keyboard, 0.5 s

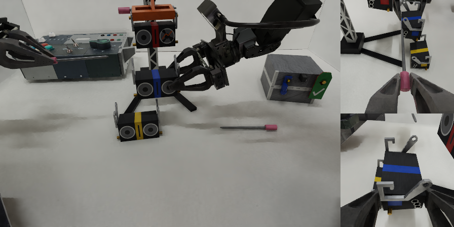R 1 208 394, -93 35 -14, -15 -1 99, 54. L -244 156 384, 88 44 18, 17 6 -98, 11. Camera 315, -1 61 79, 100 2 0

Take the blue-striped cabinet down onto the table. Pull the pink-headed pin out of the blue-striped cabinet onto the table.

R> a33 f3 s106 k6 l1 x41 L> a11 f95 s58 k1 q2 x11
